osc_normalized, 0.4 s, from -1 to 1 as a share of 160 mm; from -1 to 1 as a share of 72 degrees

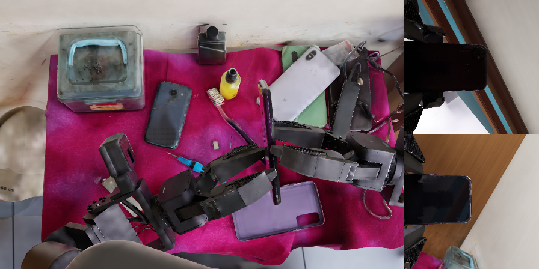R 312 -65 270, 13 99 9, 51 2 -86, 74. L 288 -80 256, 45 -86 25, -50 -2 86, 74. Camera 157 7 912, 23 2 -97, 7 -100 0

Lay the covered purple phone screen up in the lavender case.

[0.005, -0.007, -0.001, -0.002, -0.001, -0.001, -0.44, 0.006, 0.006, 0.003, 0.000, 0.000, 0.000, -0.50]
